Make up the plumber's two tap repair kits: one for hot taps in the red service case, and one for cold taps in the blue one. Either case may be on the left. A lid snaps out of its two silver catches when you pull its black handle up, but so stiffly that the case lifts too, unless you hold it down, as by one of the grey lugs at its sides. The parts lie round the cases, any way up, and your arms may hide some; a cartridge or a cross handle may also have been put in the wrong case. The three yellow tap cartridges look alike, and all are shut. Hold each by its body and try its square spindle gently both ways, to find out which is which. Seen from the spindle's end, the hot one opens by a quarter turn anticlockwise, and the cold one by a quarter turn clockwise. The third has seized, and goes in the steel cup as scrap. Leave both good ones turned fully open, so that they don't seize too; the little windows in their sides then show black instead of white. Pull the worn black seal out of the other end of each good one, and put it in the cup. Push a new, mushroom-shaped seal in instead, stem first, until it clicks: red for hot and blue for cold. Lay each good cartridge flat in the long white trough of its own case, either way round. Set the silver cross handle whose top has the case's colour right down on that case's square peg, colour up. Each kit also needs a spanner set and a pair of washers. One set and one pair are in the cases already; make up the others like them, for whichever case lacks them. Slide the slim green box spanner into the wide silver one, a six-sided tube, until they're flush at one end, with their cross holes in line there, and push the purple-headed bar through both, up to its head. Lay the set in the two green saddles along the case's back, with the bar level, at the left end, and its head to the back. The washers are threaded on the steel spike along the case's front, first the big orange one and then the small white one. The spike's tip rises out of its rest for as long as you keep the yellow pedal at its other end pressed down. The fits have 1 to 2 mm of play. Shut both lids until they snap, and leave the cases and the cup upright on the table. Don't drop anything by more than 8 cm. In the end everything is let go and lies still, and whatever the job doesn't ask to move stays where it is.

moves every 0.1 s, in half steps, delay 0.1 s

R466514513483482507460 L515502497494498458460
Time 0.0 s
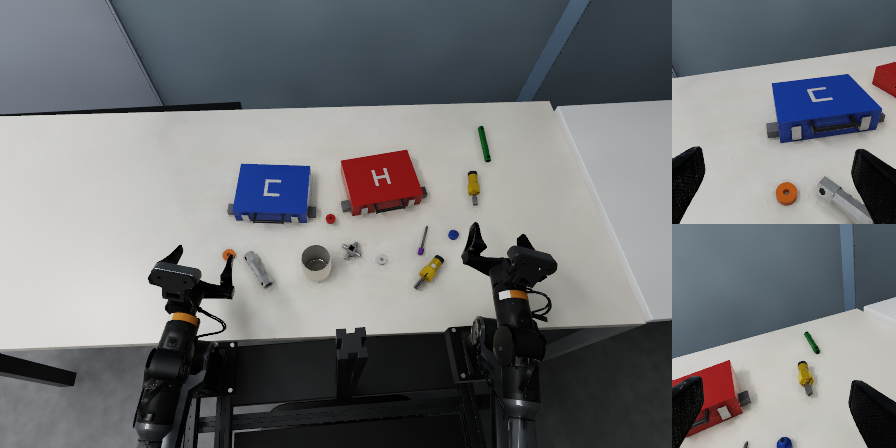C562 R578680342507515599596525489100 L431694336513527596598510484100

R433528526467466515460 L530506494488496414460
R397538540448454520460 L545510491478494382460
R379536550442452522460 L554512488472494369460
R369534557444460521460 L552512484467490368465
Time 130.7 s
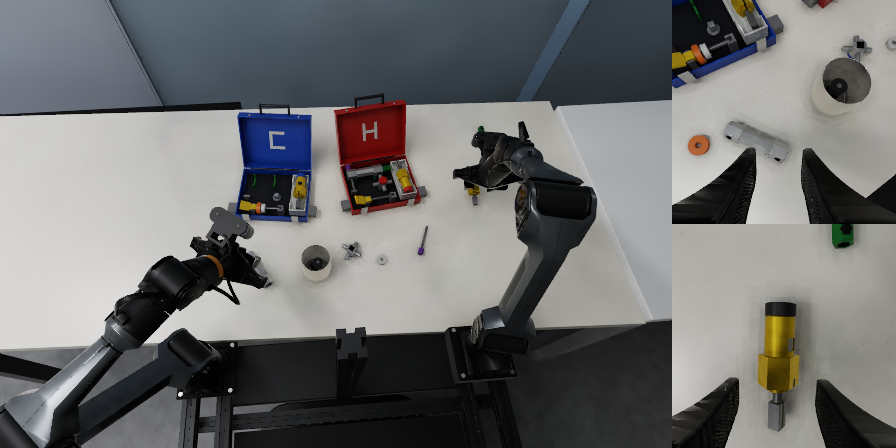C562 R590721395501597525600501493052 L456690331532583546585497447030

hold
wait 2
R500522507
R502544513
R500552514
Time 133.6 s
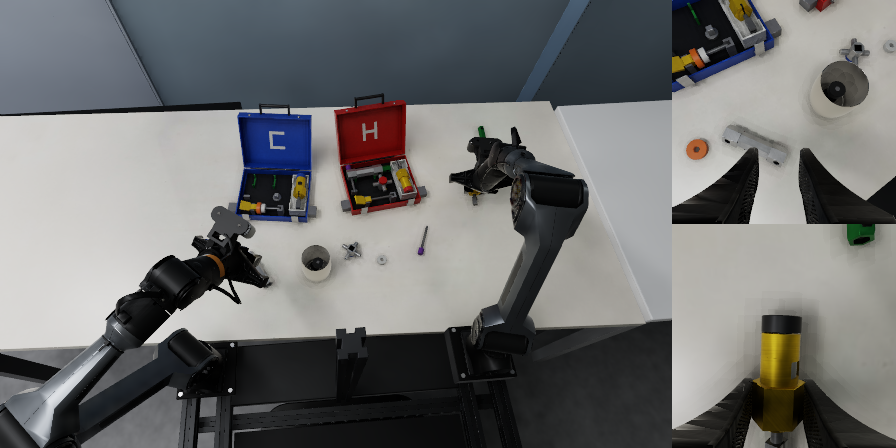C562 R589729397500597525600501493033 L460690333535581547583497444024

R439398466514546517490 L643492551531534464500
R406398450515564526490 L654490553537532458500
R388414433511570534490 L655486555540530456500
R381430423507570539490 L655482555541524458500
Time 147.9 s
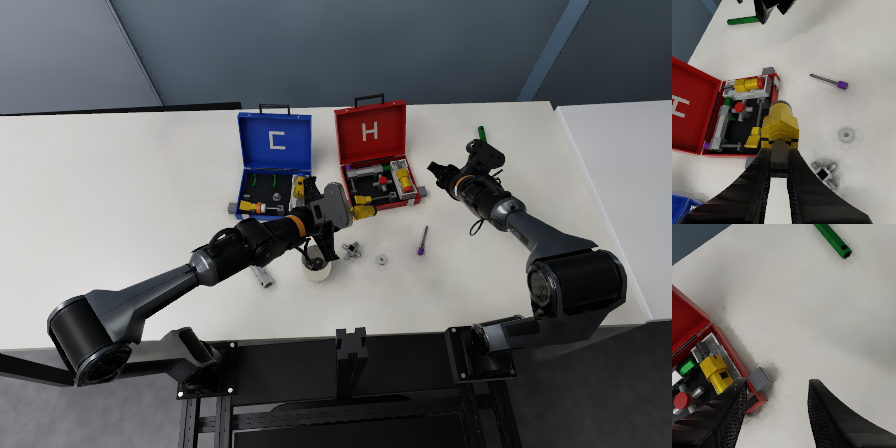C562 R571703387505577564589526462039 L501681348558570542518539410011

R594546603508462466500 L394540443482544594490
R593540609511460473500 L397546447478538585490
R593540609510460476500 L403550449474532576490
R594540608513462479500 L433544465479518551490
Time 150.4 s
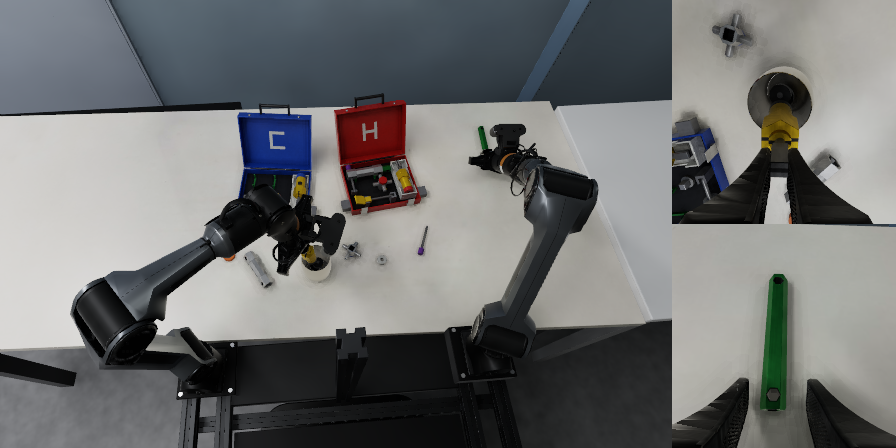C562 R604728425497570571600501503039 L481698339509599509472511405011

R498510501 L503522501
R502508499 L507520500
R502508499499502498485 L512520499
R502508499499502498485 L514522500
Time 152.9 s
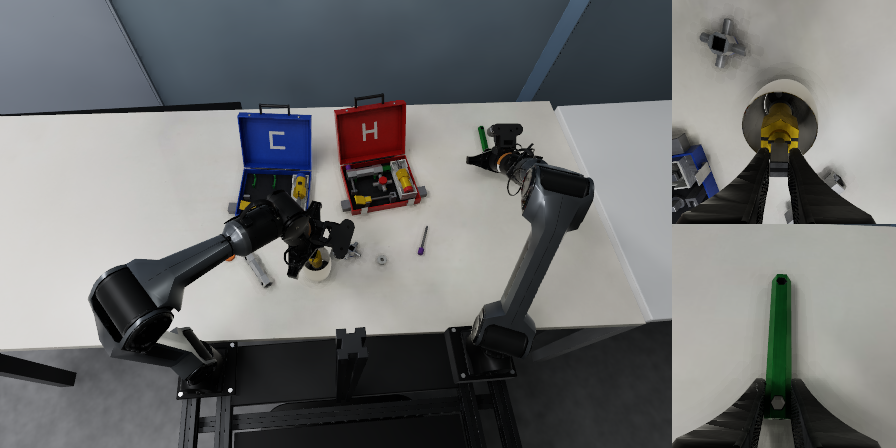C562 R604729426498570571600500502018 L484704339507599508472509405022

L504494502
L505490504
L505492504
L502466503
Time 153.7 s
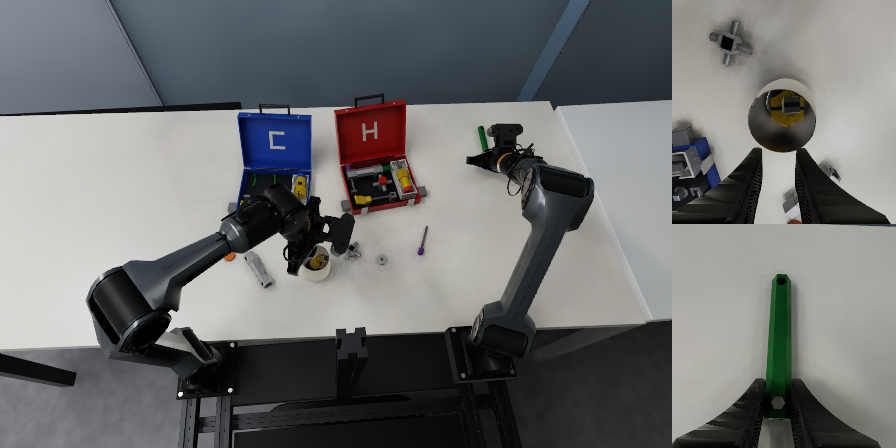C562 R604729426498570571600500502018 L484695339510599510483512402022

L445464501492380467500
L437506499483368471500
L433530501478364474500
L434546506477364477500
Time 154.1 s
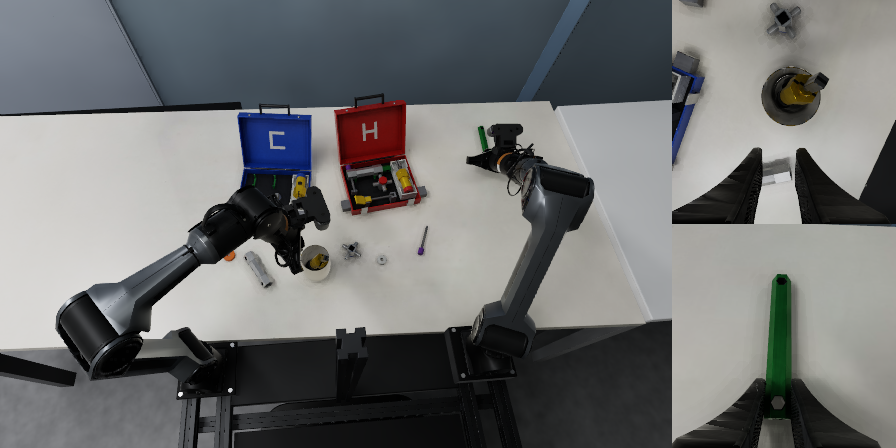C562 R604729426498570571600501502018 L475693338517598513552502415022

L436552509478364481500
L436562509477364487521
L433570509477364491521
L431584508476364500510
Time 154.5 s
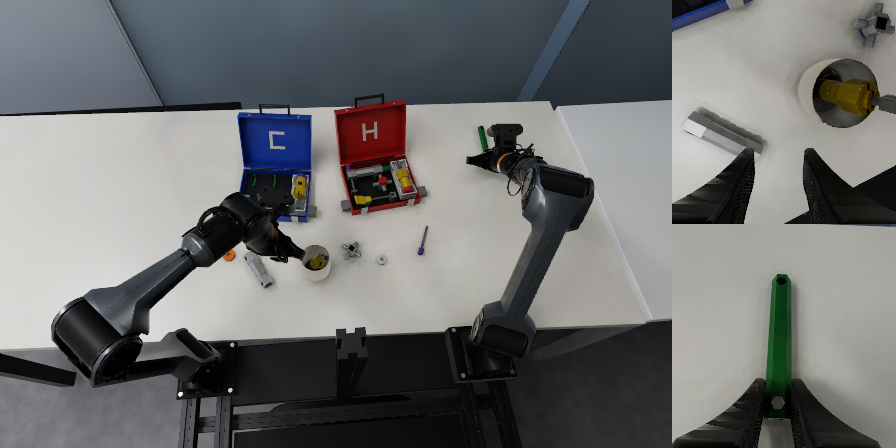C562 R604729426498570571600501502018 L466703339514598512596489476042

L428594508473366506500
L432594507472382512500
L436590505474398515500
L456558503483436511500
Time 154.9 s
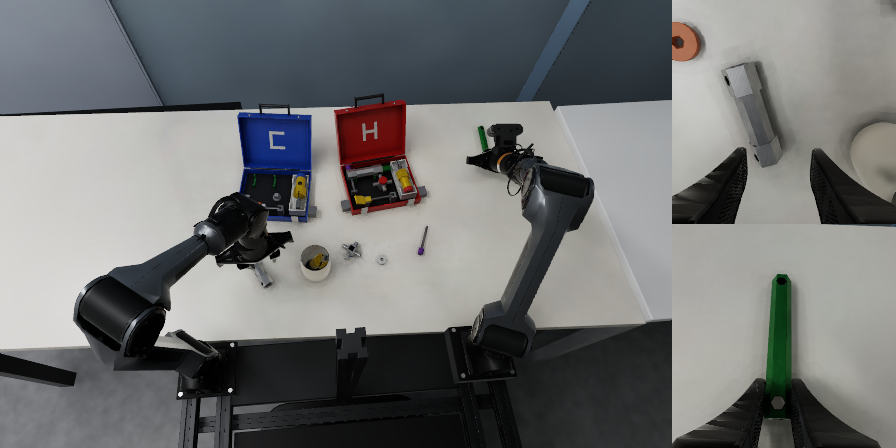C562 R604729426498570571600501502018 L455718339503600502589496545042

L475528502493468507500
L487508502499490503500
L491504501
L491504501
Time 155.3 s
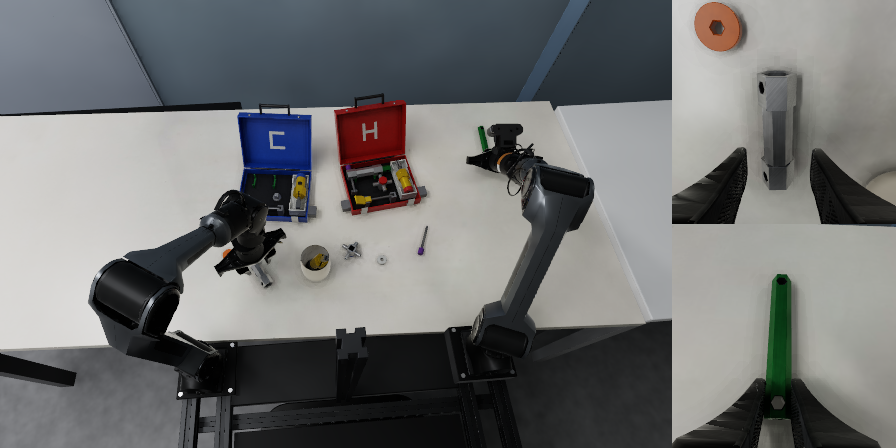C562 R604729426498570571600501502018 L453721339501600499583500556042

L491504501
L493504500
L494502502
L496500501
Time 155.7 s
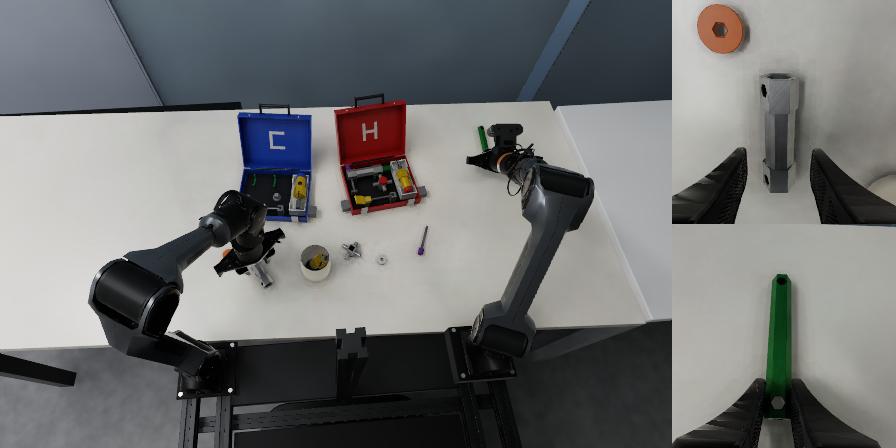C562 R604729426498570571600501502018 L452721339501600499582500557042

hold
hold
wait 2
L501522502
L501546504500498500500
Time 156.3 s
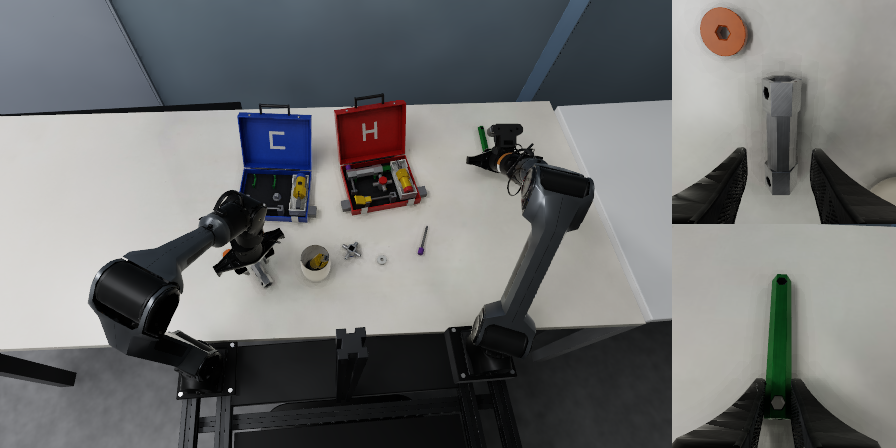C562 R604729426498570571600501502018 L452722339500600499582500557042

L501554504
L501550504
L502528503
L502514503
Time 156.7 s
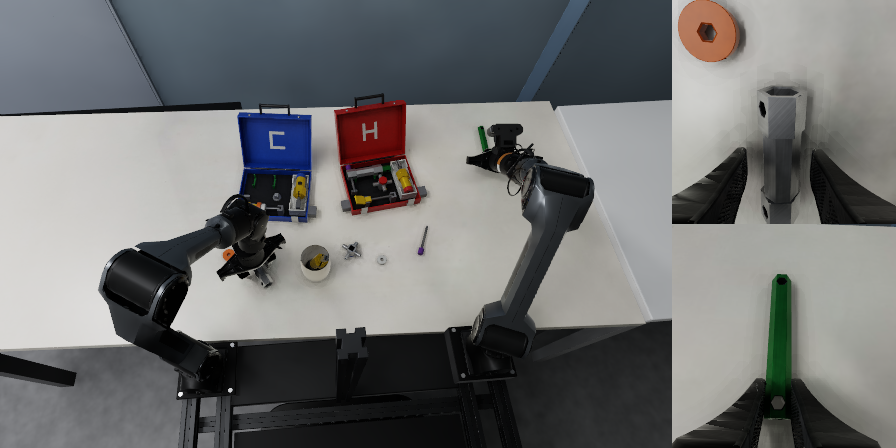C562 R604729426498570571600501502018 L452730340500600499582500557042

L501504502
hold
L500502500498500501487
L499502498498500501487
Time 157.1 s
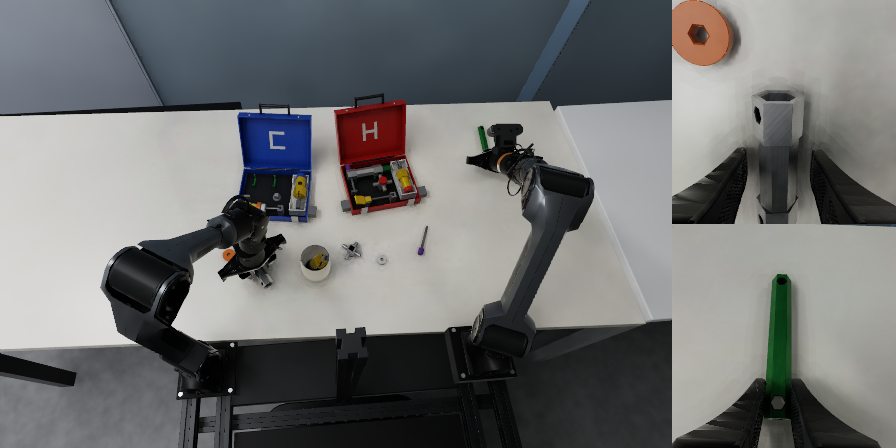C562 R604729426498570571600501502018 L452730340500600499582500557037

L500502500500500500493
hold
hold
hold
L502500499500500500480
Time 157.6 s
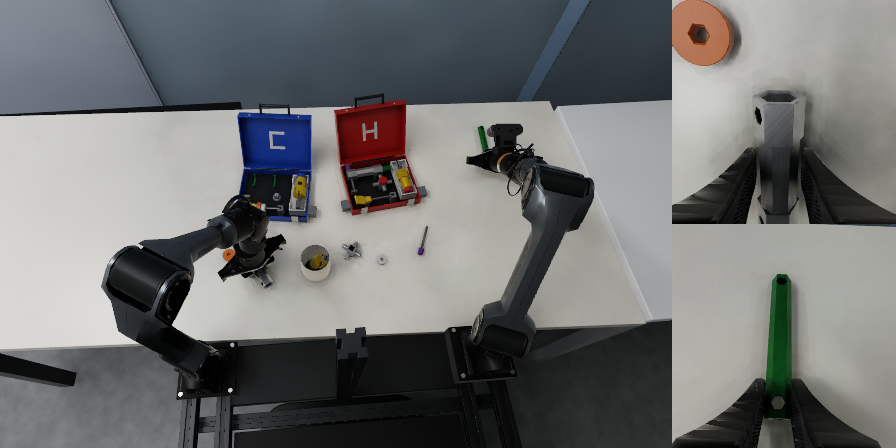C562 R604729426498570571600501502018 L452730340500600499582500557030

L502500499500500500480
L500500500500500500487
L500500500500500500487
L500500500500500500487
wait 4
R498476497 L500476500
R497454495 L500454500502500499490
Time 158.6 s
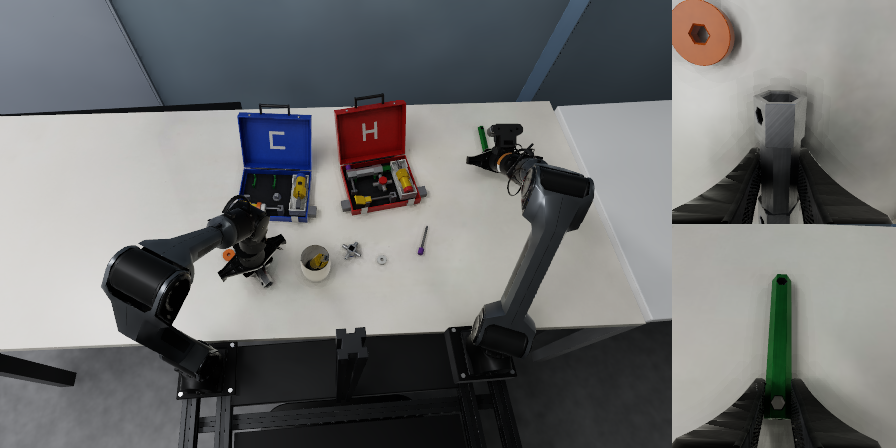C562 R604729426498570571600501502018 L452730340500600499582500558024

R468436464501500512490 L514414514520494477490
R443418437505500521490 L529384529538490453490
R418406418508500530490 L550372546547492434490
R404398415512500535490 L565376553552494427490
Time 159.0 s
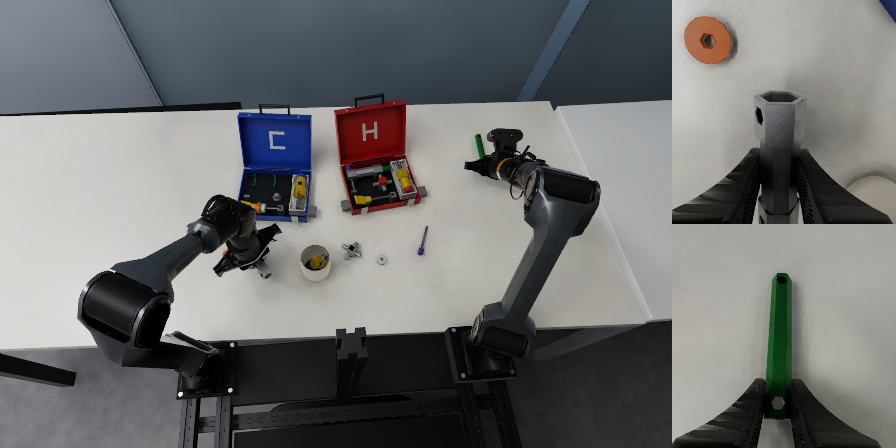C562 R597726414492574566599510501018 L455716343518597514577477560024

R395396416514500539490 L581386571553498425490
R394402414514498539490 L595392583553502425490
R396408413514498539490 L605406596552504434490
R395412412514496539490 L607418602550506442490
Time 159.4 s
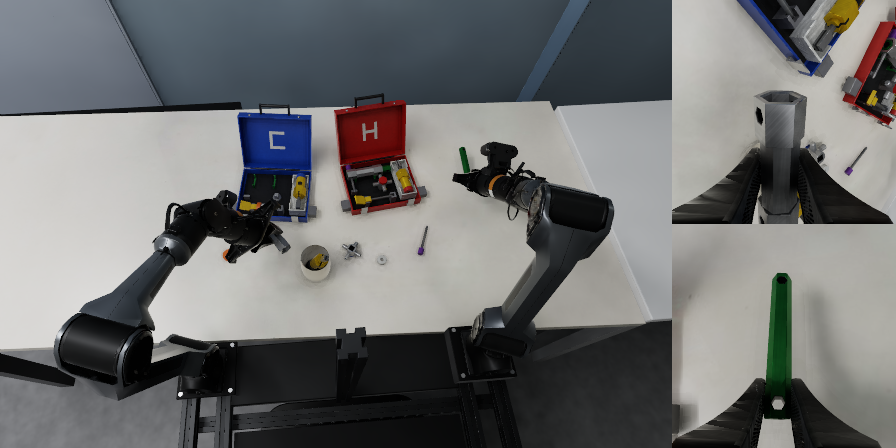C562 R580717395477572566595531500018 L469700355554575538558434548024

R394416410516496538490 L592440594540504459490
R391418409516494538490 L583458584531504472490
R391422409517490539490 L554466555520502484490
R389424411517488539490 L530472533513500491490
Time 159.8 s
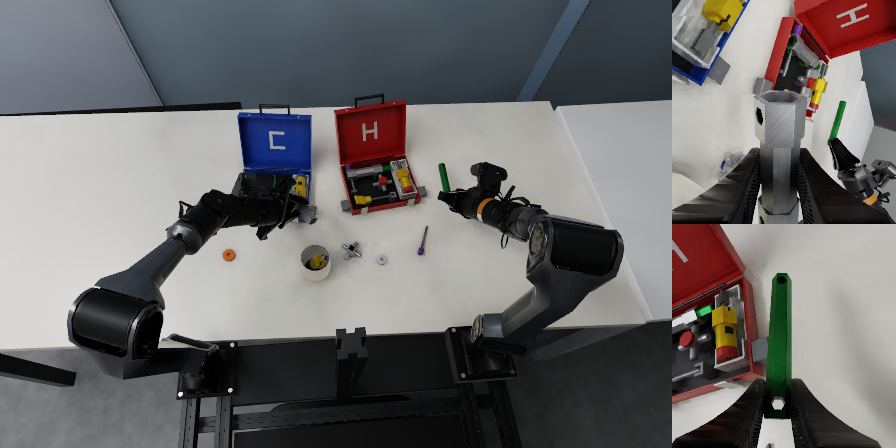C562 R563710377462566565587549502018 L482696368567557547544418536024

R388424409517484539490 L514476517509500496490
R386426410517480539490 L509480510508502497490
R385428408515474540490 L508480509506502498490
R383428408513470542490 L508480509505502497490
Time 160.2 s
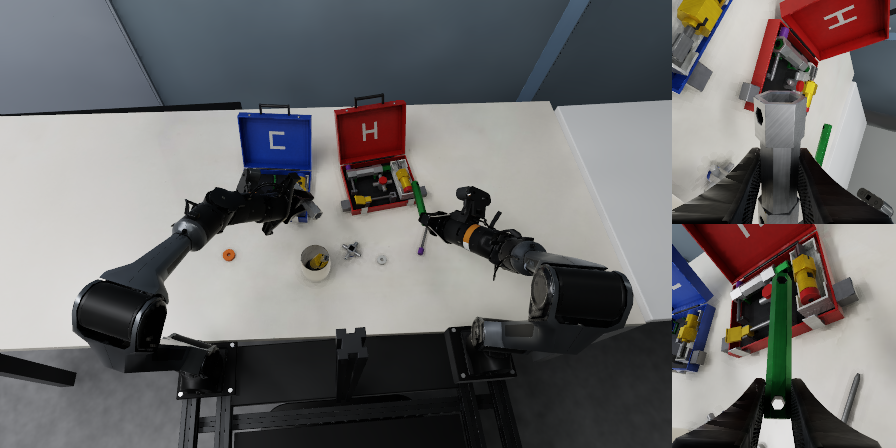C562 R545705359443556561576565511018 L483695369568556548544417534024

R381430409509464542490 L507484507
R378430408505460543490 L504492502
R376430412499454542490 L503496501
R375430418495452542490
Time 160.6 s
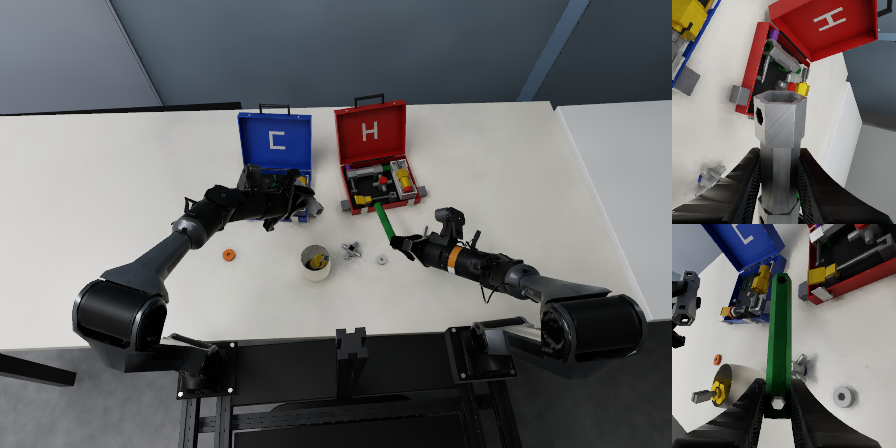C562 R525700342422545543558578523018 L484693370568554549543416533024

R388434445494460538490
R403438474493468533490
R428444512501482523490
R447450533505492518490
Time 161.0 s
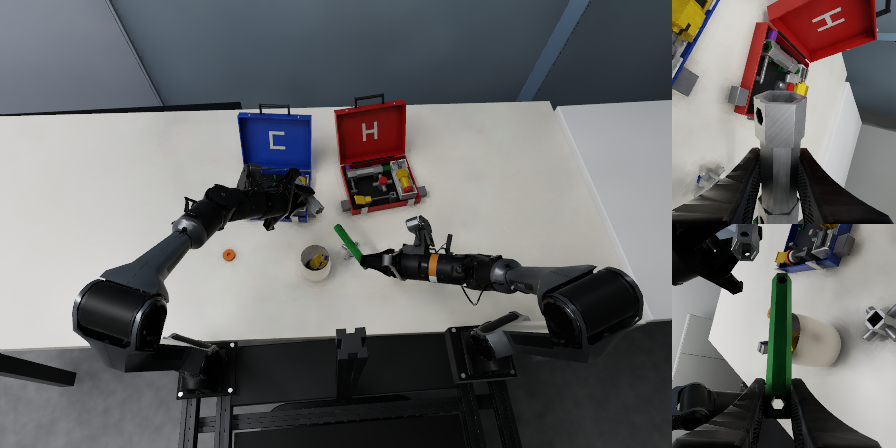C562 R510697333410538521542587525018 L484693370568554549543416532024

R468456531510498515490
R480456523512500514490
R485456517512500514490
R487456516513500513490
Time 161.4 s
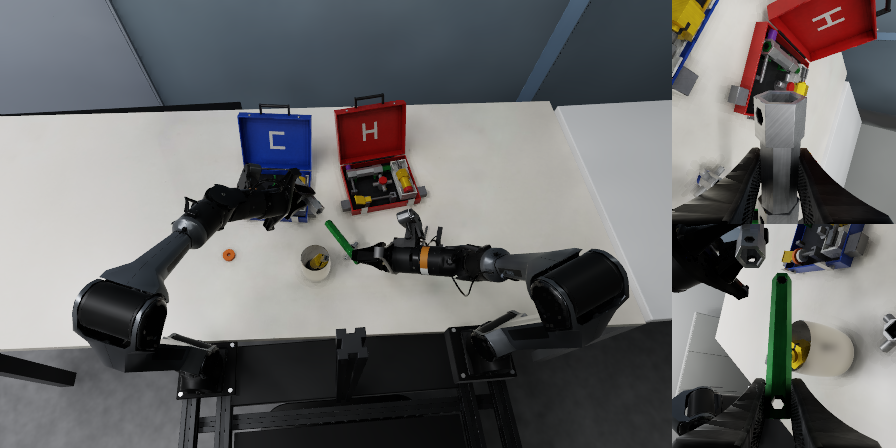C562 R508697335410537521542588524018 L484693370568554549543416532024

R487456516513500513490
R488456515513500513490
R491462511511498509490
R494472506507498507490
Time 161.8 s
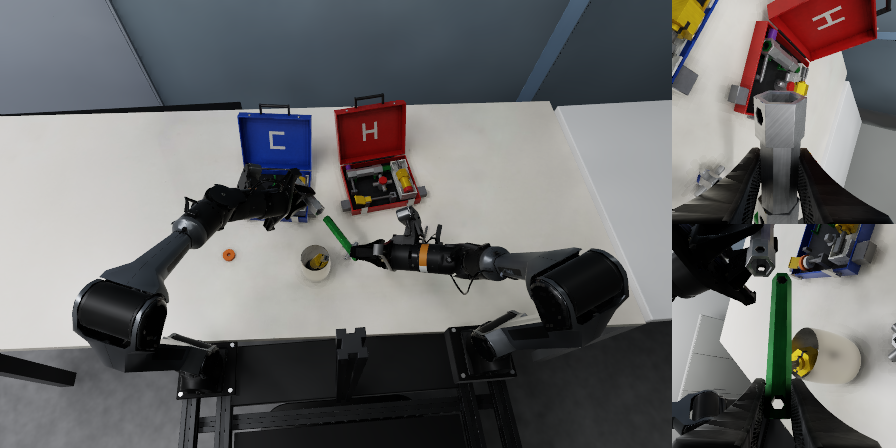C562 R507693337408533522539588526018 L484693370568554549543416532024

R497484502505500504490
R499494498
hold
hold
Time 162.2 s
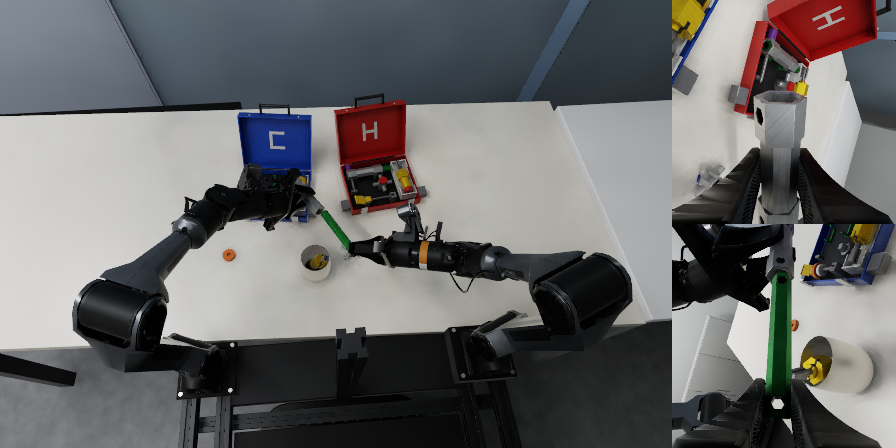C562 R506691337408531523537588529018 L484693370568554549543416532024

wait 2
R496502501497498499490
R489500502496496498490
R487500506
R488504508
R494510509
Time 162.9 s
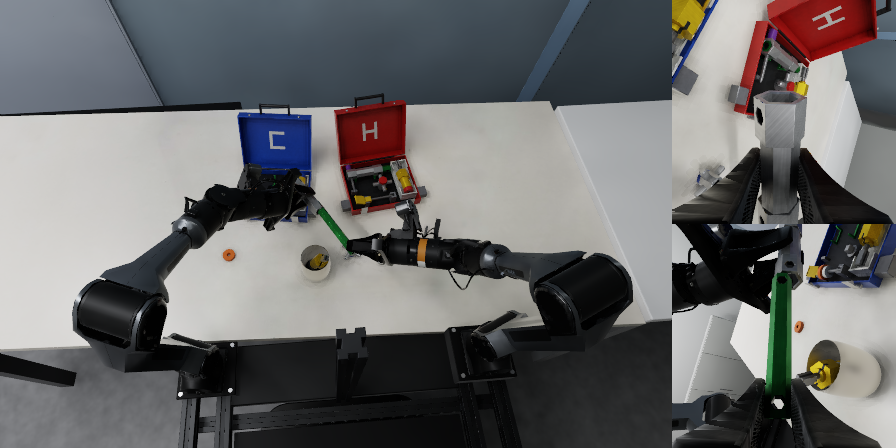C562 R505689338407529522535589529018 L484693370568554549543416532024

R499516510
R499518506
R497516499
R494512499
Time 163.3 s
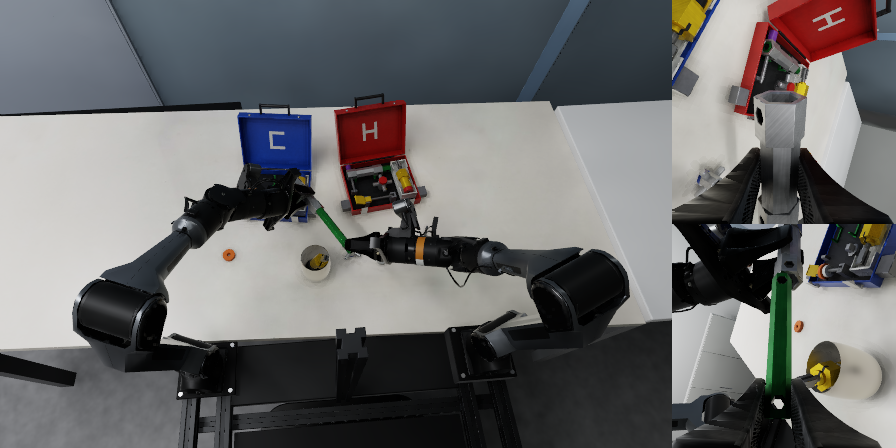C562 R504690339407530521536589529018 L484693370568554549543416533024

R494508499
R497504502
R502502506
R504502509
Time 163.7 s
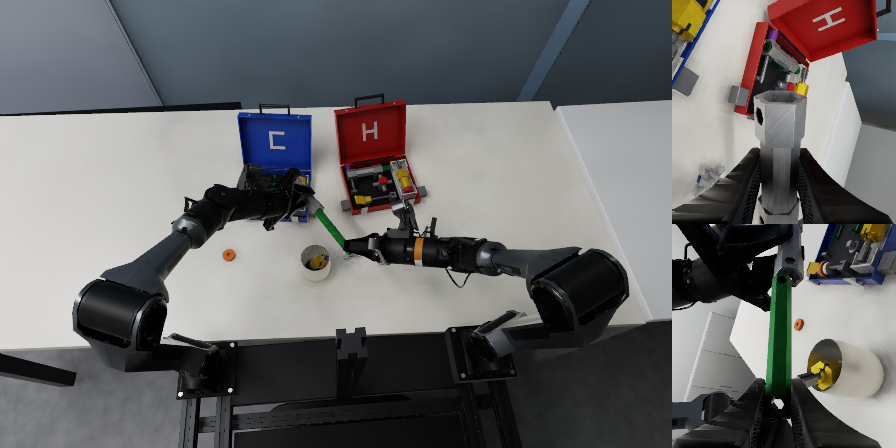C562 R504690338407531520536589529018 L484693370568554549543416533024

R506502508
R506506508
R506510508
R502512506
